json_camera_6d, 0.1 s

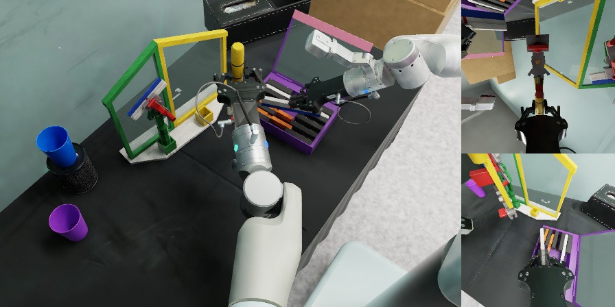R 151 -122 917, -72 18 67, 27 -81 51, 9. L 13 -159 742, -14 -89 43, -99 12 -8, 22. Camera 840, 0 -52 -86
{"right": {"position": [0.151, -0.122, 0.917], "rotation": [-0.639, -0.551, -0.537, 0.270, -0.814, 0.514], "gripper": 0.009}, "left": {"position": [0.013, -0.159, 0.742], "rotation": [-0.016, 0.439, 0.898, -0.990, 0.118, -0.075], "gripper": 0.022}}

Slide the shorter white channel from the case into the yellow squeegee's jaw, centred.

{"right": {"position": [0.143, -0.121, 0.896], "rotation": [-0.651, -0.462, -0.602, 0.123, -0.847, 0.517], "gripper": 0.000}, "left": {"position": [0.013, -0.159, 0.742], "rotation": [-0.016, 0.439, 0.898, -0.990, 0.117, -0.075], "gripper": 0.000}}
